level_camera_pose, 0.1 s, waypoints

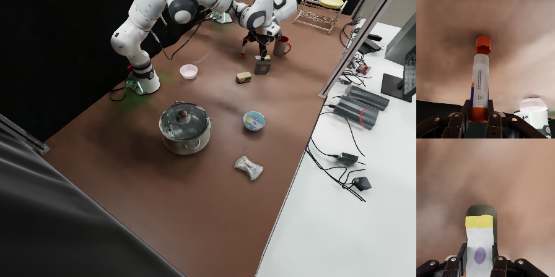R 348 737 1098, 19 98 3, 2 2 -100, 35. L 256 727 1271, -76 65 1, -1 1 -100, 26. Camera 857, 0 84 54, 100 0 0
R587684524519598503502502400035 L564682568424565501499501400026

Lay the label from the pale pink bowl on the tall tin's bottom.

R591688524520598503502503400000 L564682568424565501499500400000
